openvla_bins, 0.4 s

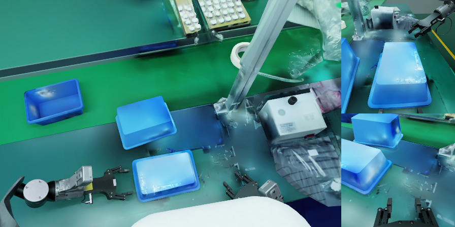R 195 212 768, -56 -47 69, 79 -55 27, 43. L -143 221 794, 86 2 50, 23 88 -43, 65. Camera 833, 0 -44 -90

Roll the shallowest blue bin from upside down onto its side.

128 128 128 128 128 128 160 142 124 128 127 125 127 239
